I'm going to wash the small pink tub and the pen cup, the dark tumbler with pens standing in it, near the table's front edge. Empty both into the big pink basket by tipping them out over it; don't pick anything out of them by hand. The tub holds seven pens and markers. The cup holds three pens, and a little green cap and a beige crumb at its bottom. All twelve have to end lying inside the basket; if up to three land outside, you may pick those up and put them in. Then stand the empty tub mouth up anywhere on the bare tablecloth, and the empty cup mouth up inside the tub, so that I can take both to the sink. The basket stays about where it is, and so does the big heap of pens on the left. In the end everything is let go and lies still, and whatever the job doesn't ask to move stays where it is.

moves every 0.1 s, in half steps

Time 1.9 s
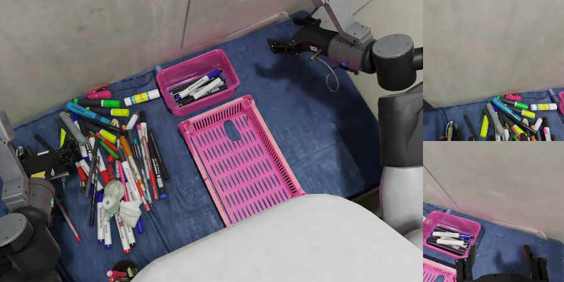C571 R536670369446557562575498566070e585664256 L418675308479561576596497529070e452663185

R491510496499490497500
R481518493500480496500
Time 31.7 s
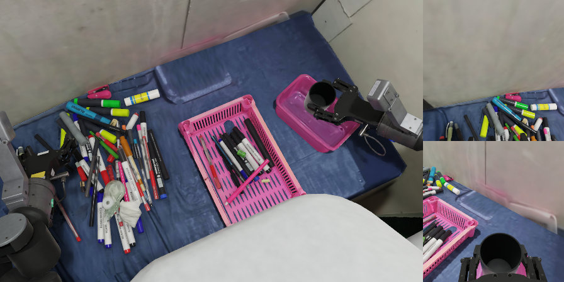C571 R558690342425534556556488582057e634615250 L418675308479561576596497529070e452663185

R527506508469508510490
R518502504482504505490
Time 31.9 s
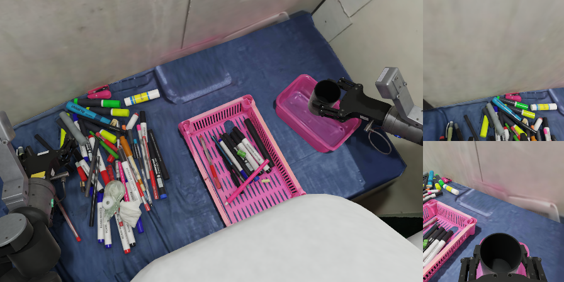C571 R560690343425537555558498581057e635614251 L418675308479561576596497529070e452663185

R508502502492502503490
hold
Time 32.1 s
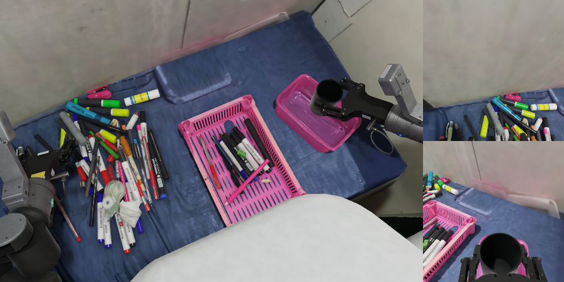C571 R561690343425538555559500581057e635613251 L418675308479561576596497529070e452663185

hold
hold
R498518499
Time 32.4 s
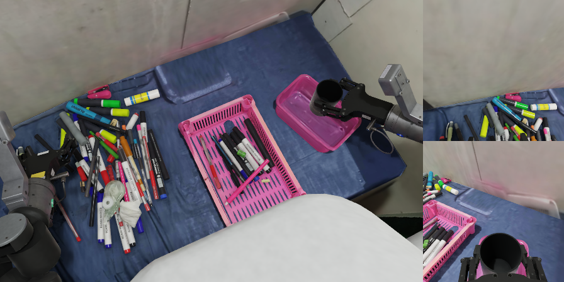C571 R561691343425537554559500581057e635614252 L418675308479561576596497529070e452663185

R498534499
R498562499
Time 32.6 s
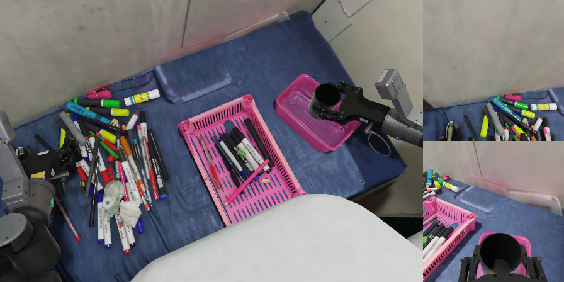C571 R561696343425538554558500581057e634617253 L418675308479561576596497529070e452663185

R497578501
R497574503499500502490
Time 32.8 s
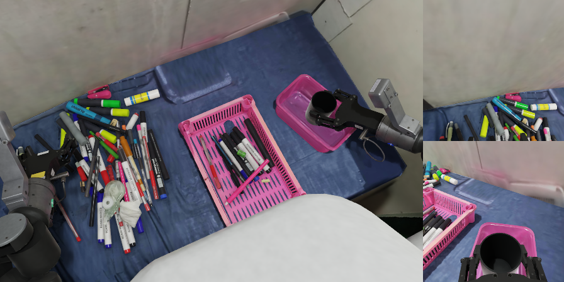C571 R561704342425538554558500581057e632622254 L418675308479561576596497529070e452663185

R495556506
R497532507
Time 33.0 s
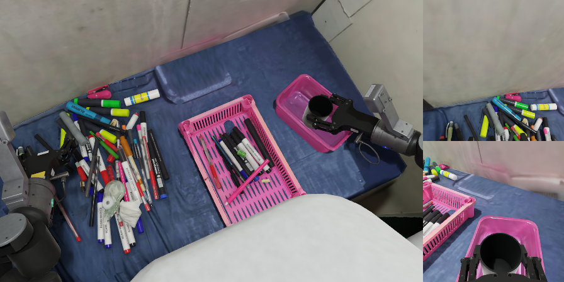C571 R561709343425538554558500581057e630627254 L418675308479561576596497529070e452663185

R498518504
R499506502
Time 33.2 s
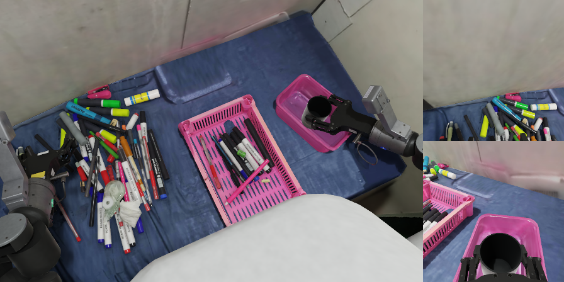C571 R561710343425537554558500581057e629629255 L418675308479561576596497529070e452663185

hold
hold
